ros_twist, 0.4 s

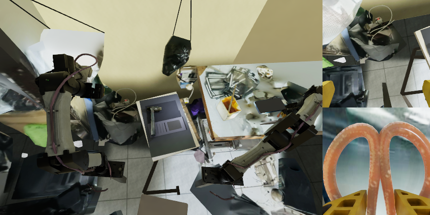R 275 -628 26, 2 -13 -99, -98 -22 1, 28. L 277 354 184, 47 1 -88, -1 -100 -1, 94. Camera -126 22 804, 48 1 -88, 6 -100 2

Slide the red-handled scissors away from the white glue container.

right_twist: {linear: {x: -0.001, y: 0.001, z: -0.026}, angular: {x: 0.00, y: 0.00, z: 0.00}}
right_gripper: {position: 0.000}
left_twist: {linear: {x: 0.000, y: 0.000, z: 0.000}, angular: {x: 0.00, y: 0.00, z: 0.00}}
left_gripper: {position: 0.094}
